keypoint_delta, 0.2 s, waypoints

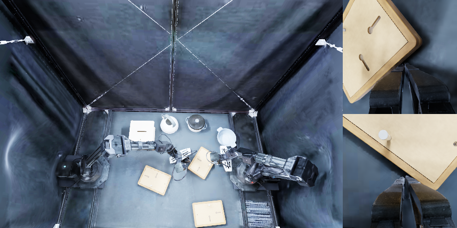R 314 1213 275, -33 94 -2, -7 -1 100, 0. L 139 1221 281, 60 77 -22, -80 55 -26, 0. Camera 1235, 2 89 45, 100 -2 0

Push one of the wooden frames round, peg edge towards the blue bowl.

R485497527496498499497498499 L502491477500499493500498492
